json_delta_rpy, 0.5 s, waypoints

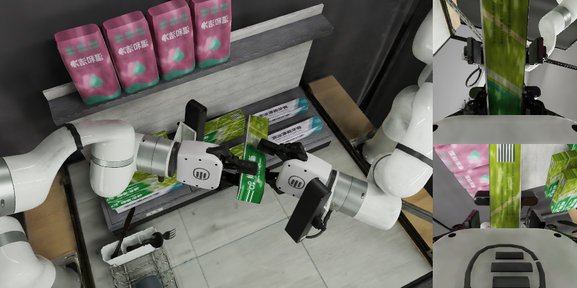R -18 -24 395, 76 65 1, -15 19 -97, 73. L -56 15 408, -56 -82 -6, 16 -18 97, 35. Camera -322 210 1070, 47 -21 -86, -40 -92 1

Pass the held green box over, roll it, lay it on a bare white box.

{"right": {"position": {"x": -0.2, "y": 0.4, "z": 0.2}, "rotation": {"roll": 0.0, "pitch": 0.0, "yaw": 0.1}, "grip": 0.29}, "left": {"position": {"x": 0.1, "y": -0.3, "z": 0.4}, "rotation": {"roll": -0.1, "pitch": 0.1, "yaw": 0.1}, "grip": 0.26}}
